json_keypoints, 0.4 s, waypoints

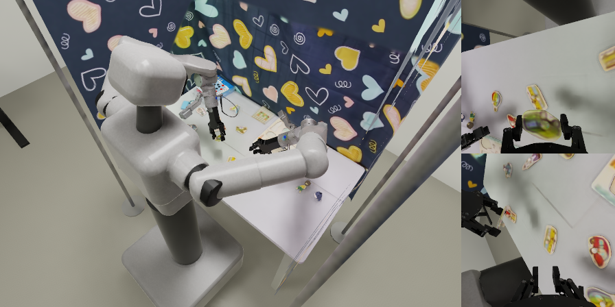R 383 -88 115, -40 65 -64, 44 -48 -76, 21. L 325 73 117, -26 -51 -82, 1 85 -53, 57. Camera -247 -557 1118, 43 42 -80, 70 -72 0
{"right": {"points": [430.4, -166.8, 192.7, 373.8, -78.4, 131.1, 391.9, -98.1, 99.9]}, "left": {"points": [356.8, 134.3, 215.2, 325.9, 105.9, 96.4, 324.9, 40.4, 137.4]}}

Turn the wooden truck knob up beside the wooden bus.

{"right": {"points": [418.5, -178.3, 185.2, 365.6, -77.2, 142.5, 376.8, -95.5, 106.1]}, "left": {"points": [350.6, 113.1, 202.8, 334.9, 39.2, 107.8, 334.9, 14.0, 134.5]}}
